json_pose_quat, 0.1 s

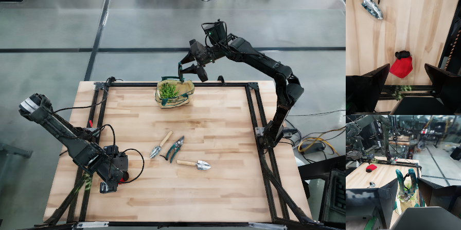R 252 -22 314, -12 89 -44, 99 15 4, 41. L -163 264 122, -11 -13 -98, -98 -13 13, 79. Camera -260 11 925, 42 1 -91, 0 -100 -1
{"right": {"position": [0.252, -0.022, 0.314], "rotation": [0.391, -0.545, -0.651, -0.356], "gripper": 0.041}, "left": {"position": [-0.163, 0.264, 0.122], "rotation": [0.087, 0.753, -0.652, 0.001], "gripper": 0.079}}

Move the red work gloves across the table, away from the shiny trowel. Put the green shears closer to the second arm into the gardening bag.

{"right": {"position": [0.263, -0.014, 0.291], "rotation": [0.403, -0.566, -0.625, -0.355], "gripper": 0.000}, "left": {"gripper": 0.080}}
